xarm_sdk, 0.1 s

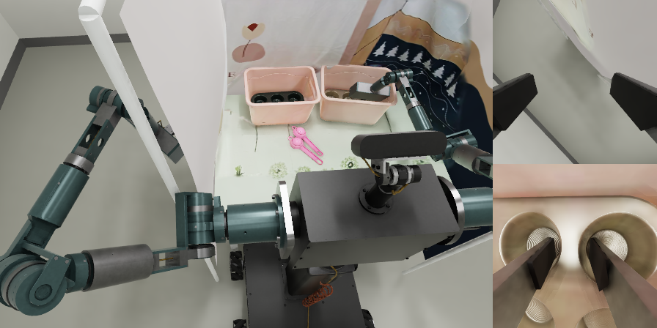R 725 -319 29, 42 5 -91, -15 -98 -12, 38. L 258 488 413, 29 0 -96, -67 -71 -21, 80. Camera -241 294 1157, 50 -4 -87, -7 -100 0
right.set_servo_cartesian([724.8, -318.8, 28.8, -172.4, -23.6, -11.8])
right.set_gripper_position(400)
left.set_servo_cartesian([257.9, 487.7, 412.9, -167.7, -12.0, -46.0])
left.set_gripper_position(850)

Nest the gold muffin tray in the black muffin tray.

right.set_servo_cartesian([724.7, -318.7, 28.5, -172.3, -23.6, -11.9])
right.set_gripper_position(0)
left.set_servo_cartesian([257.9, 487.7, 412.9, -167.7, -11.9, -46.1])
